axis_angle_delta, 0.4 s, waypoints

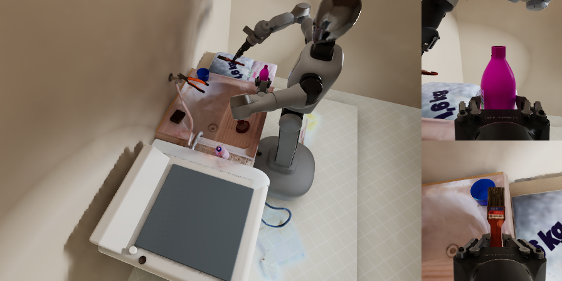R 487 -214 169, 54 14 -83, -3 -98 -19, 23. L 248 -156 134, 11 -97 -23, -99 -11 0, 64. Camera 185 1154 1261, 18 -52 -84, -95 -32 0

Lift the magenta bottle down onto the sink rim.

right position: 0.0 0.0 0.0; rotation: 0.97 -0.19 -0.16 0.1; gripper: 0.0
left position: -2.4 -2.8 -5.4; rotation: -0.24 -0.04 -0.97 2.4; gripper: 5.0
